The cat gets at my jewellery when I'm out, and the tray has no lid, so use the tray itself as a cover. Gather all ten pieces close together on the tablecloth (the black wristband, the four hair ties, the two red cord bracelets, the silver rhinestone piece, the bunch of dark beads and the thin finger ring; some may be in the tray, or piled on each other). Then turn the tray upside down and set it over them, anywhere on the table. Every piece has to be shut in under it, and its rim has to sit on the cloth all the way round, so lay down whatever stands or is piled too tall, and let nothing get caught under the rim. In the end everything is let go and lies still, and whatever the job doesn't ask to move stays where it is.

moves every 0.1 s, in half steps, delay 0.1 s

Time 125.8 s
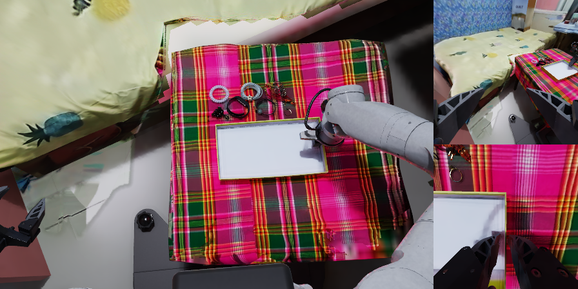C575 R571793328500600500600500507010e601672282 L400731285527557577595497468079e434705176

hold
hold
hold
R500486500
R500474500
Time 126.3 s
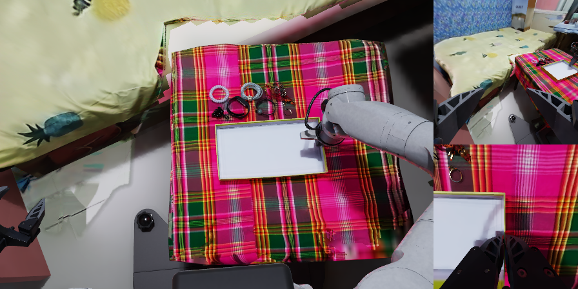C575 R571793328500600500600500508002e602672282 L400731285527557577595497468079e434705176

R498452502
R497436504
R490448519517498506499
R484466532531496508499
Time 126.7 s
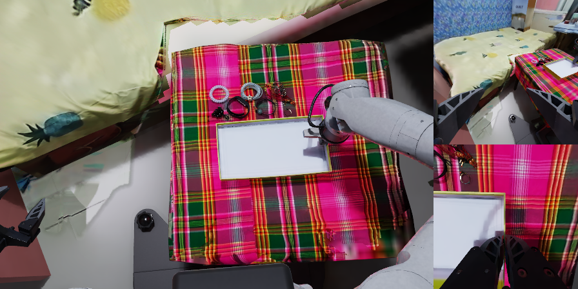C575 R572784328500600502600499508002e606668279 L400731285527557577595497468079e434705176

R485476524534494510499
R483476526536494509499
R485478524534496510499
R485480520532494510499
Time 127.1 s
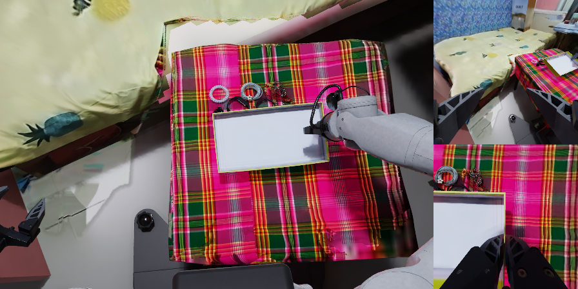C575 R569779335494596528599502513002e612665272 L400731285527557577595497468079e434705176

R488482520531494508499
R488482518533494508499
R488482518533494508499
R490484515531494508499
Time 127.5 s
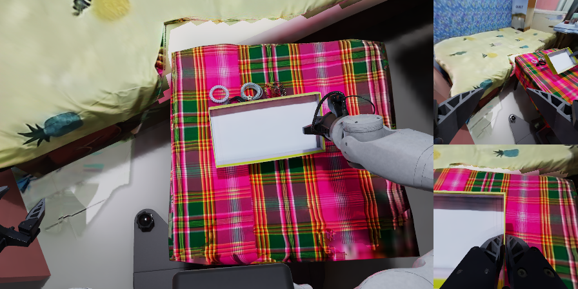C575 R566774341487585551598504518002e616665267 L400731285527557577595497468079e434705176

R488484520531494508499
R490486519531496508499
R490486517531496508499
R492486519531494508499
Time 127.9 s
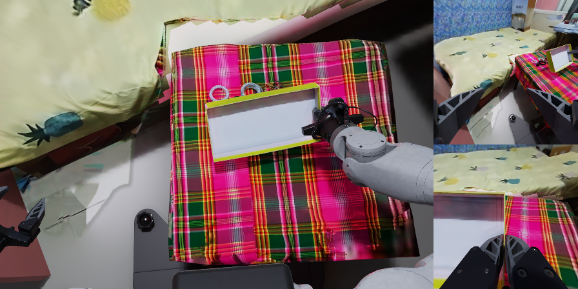C575 R564770346480568571597504523002e617667265 L400731285527557577595497468079e434705176

R491486521531494506499
R491486521533494506499
R490486519533494508499
R494490519531494506499
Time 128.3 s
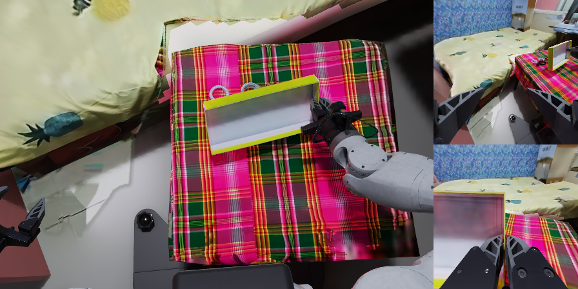C575 R562765351473546584596503529002e615671266 L400731285527557577595497468079e434705176

R493488521531494506499
R491486523533496506499
R496494515519498504499
R499502504
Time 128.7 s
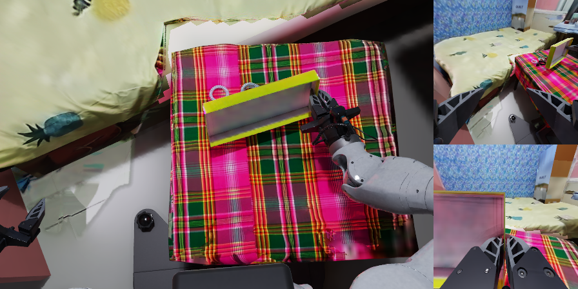C575 R560762356468525591594500533002e612677268 L400731285527557577595497468079e434705176

R501498504
R501496504
R501496504
R500498502
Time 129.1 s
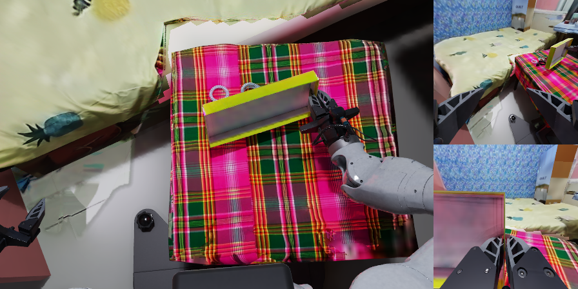C575 R560762356468524592594500533002e611678269 L400731285527557577595497468079e434705176

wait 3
L503502504e500502502
L512508513501500494500e501508510
L524516525502502488500e503518520
L535524538504504481500e502528532
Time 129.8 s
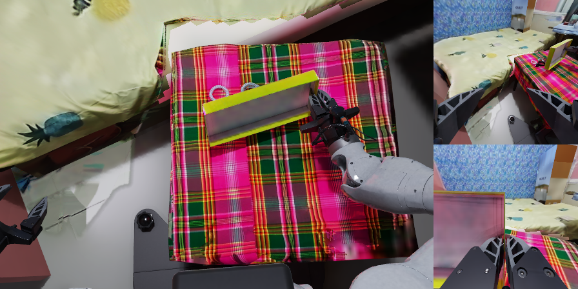C575 R560762356468524592594500533002e611678269 L402732287529556577595495468079e434707178

L551528552503506477500e504534542
L567532566505508473500e505540552
L587530579504512469500e506542564
L603526589504516467500e506544574
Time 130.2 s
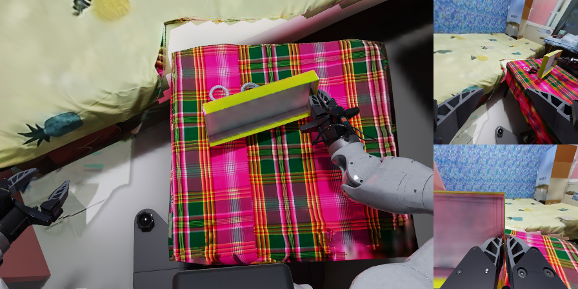C575 R560762356468524592594500533002e611678269 L413738298542548577591480463079e435714187

L622518599504522469500e505542584
L639512603502526469500e506540594
L655498603500530470500e507534602
L668488597499536474500e508526610
